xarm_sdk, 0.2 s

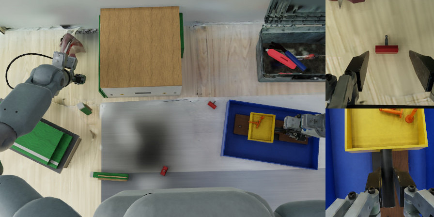R 259 -423 116, 6 29 -96, 98 -18 0, 16. L 509 364 50, 29 -8 -95, -25 -97 0, 54. Camera 133 31 1330, 18 -1 -98, -3 -100 0
right.set_servo_cartesian([258.7, -422.6, 116.1, 179.7, -17.2, 79.9])
right.set_gripper_position(133)
left.set_servo_cartesian([509.5, 363.6, 49.9, 180.0, -17.5, -14.5])
left.set_gripper_position(451)

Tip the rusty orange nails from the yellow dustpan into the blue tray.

right.set_servo_cartesian([239.8, -438.7, 114.0, 180.1, -16.9, 78.9])
right.set_gripper_position(0)
left.set_servo_cartesian([509.3, 363.4, 49.8, 180.0, -17.5, -14.6])
left.set_gripper_position(460)
